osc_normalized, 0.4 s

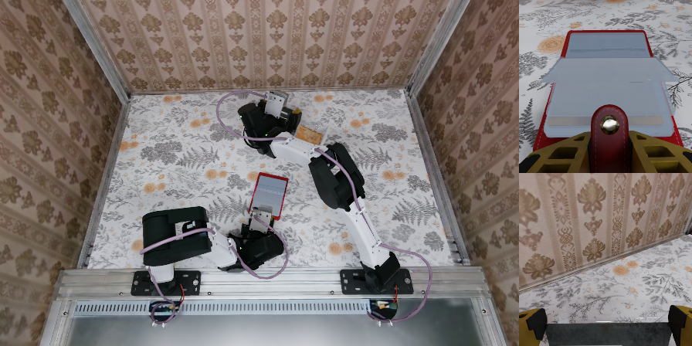R 533 -58 151, 84 -51 -20, -51 -86 3, 84. L 199 18 18, 88 -20 -42, -24 -97 -3, 21. Camera -166 -1 954, 49 3 -87, 0 -100 -3

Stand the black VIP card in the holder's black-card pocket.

[0.008, 0.000, -0.089, 0.000, 0.000, 0.000, -0.66, 0.000, 0.000, 0.000, 0.000, 0.000, 0.000, 1.00]
